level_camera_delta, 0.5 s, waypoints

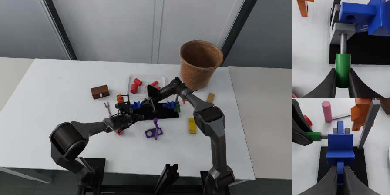R -2 832 516, -74 66 -8, -10 1 100, 8. L -75 868 442, 10 85 51, 98 -17 9, 17. Camera 937, 1 83 56, 100 -2 0

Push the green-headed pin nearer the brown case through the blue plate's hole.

R500500500500500500492 L500498496500500500498
